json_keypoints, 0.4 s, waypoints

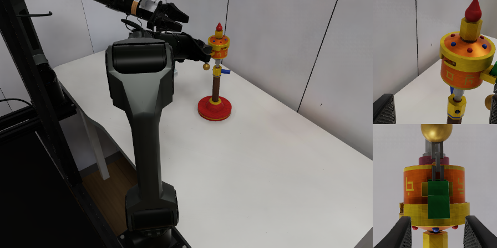R 373 -18 277, 92 6 -39, -7 100 1, 33. L 394 108 299, 55 -81 -20, -83 -56 3, 59. Camera -134 -582 702, 45 57 -69, 78 -62 0
{"right": {"points": [262.5, -25.4, 323.2, 374.6, -43.9, 276.6, 371.2, 8.6, 277.2]}, "left": {"points": [328.8, 205.2, 323.2, 361.5, 85.3, 300.3, 426.9, 129.7, 297.7]}}

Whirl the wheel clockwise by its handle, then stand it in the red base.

{"right": {"points": [223.9, -98.5, 300.5, 307.2, -123.3, 213.5, 304.7, -70.1, 212.3]}, "left": {"points": [362.3, 134.4, 177.7, 392.0, 13.6, 155.1, 459.0, 56.8, 153.0]}}
